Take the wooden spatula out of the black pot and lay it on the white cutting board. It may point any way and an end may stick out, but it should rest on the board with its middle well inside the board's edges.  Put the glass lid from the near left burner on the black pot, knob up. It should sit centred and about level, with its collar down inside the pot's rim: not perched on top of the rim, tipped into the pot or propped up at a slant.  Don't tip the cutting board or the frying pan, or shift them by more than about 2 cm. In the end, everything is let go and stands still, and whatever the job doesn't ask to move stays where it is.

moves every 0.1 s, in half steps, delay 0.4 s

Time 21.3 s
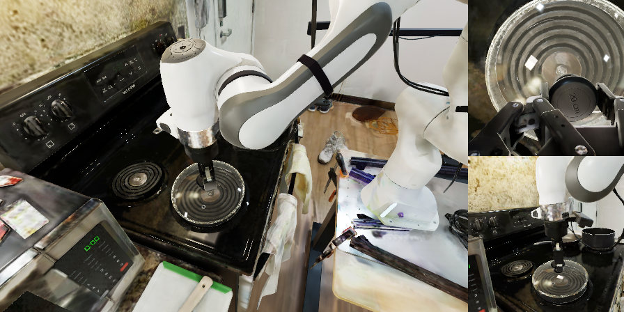C544 R482615347501600509527508404052e592504355

R532448498489498497490
R530458490491498496490
R530462488491498496490
R528464489493498496490
R528462489493498496490
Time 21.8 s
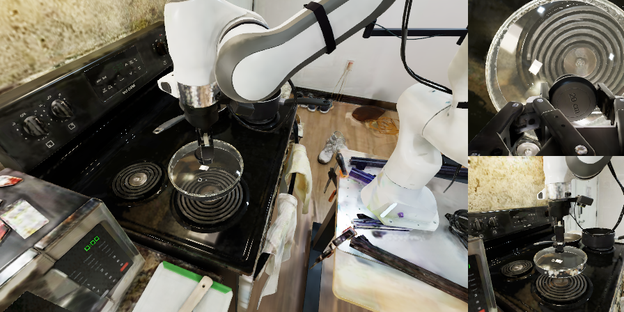C544 R481602356498600504522504403052e598501358

R529462491493496496490
R525464492493498498490
R517472495
R510486497
R505500497
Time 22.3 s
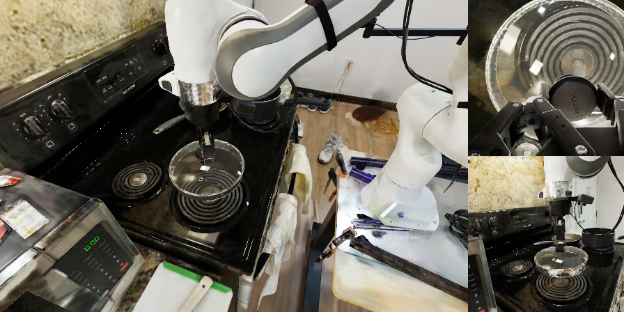C544 R483601355499600502522502403052e599500359

R501508496
R499510496
R496508499
R492504502
R490502503
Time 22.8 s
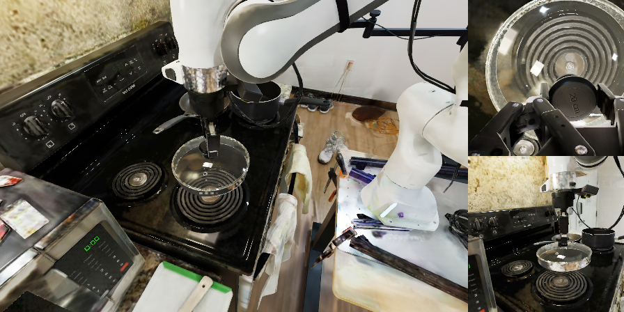C544 R485596355500600499523500403052e602499359

R490502503
R492502500
R492502500
R492502500
R492500500
